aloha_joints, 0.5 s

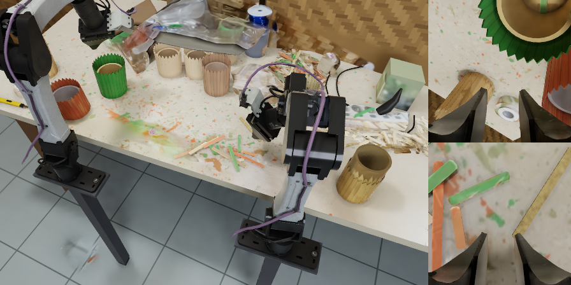R joints 11 90 49 -25 -40 -66, 297 -164 68, 18 69 -70, 98 -12 13, 22. L joints 8 97 95 -69 0 72, 361 394 212, 33 4 -94, -85 -43 -31, 26. Camera -362 -270 852, 58 21 -79, 34 -94 0
[0.134, 1.694, 1.661, -1.202, 0.003, 1.254, 0.30, 0.196, 1.563, 0.848, -0.442, -0.698, -1.154, 0.25]

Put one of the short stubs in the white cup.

[0.134, 1.694, 1.661, -1.202, 0.003, 1.254, 0.30, 0.176, 1.586, 0.805, -0.509, -0.777, -1.334, 0.25]
